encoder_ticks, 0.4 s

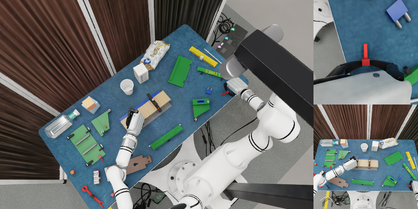R joints 22 -81 -23 -93 -47 84 -13, 251 -438 9, 4 18 -98, 98 -20 0, 14, tips -10 81 127, -8 119 133, -15 88 81, -33 87 76, -52 92 73. L joints -19 -109 -68 -71 -147 38 2, 473 118 129, 80 7 -59, 15 -98 10, 4, tips -7 84 134, -5 113 140, 6 89 89, 23 90 84, 42 97 82. Camera 139 207 1201, 26 -21 -94, -64 -77 0
2297,1124,1785,994,1517,3003,1896,14,-10,81,127,-8,119,133,-15,88,81,-33,87,76,-52,92,73,1836,807,1273,1245,375,2479,2066,4,-7,84,134,-5,113,140,6,89,89,23,90,84,42,97,82

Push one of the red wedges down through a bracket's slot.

2304,1162,1782,938,1509,3016,1884,0,-10,81,127,-8,120,133,-15,88,81,-33,87,76,-52,92,73,1903,800,1277,1198,359,2458,2047,15,-7,83,134,-5,114,140,6,89,89,23,90,84,42,97,82
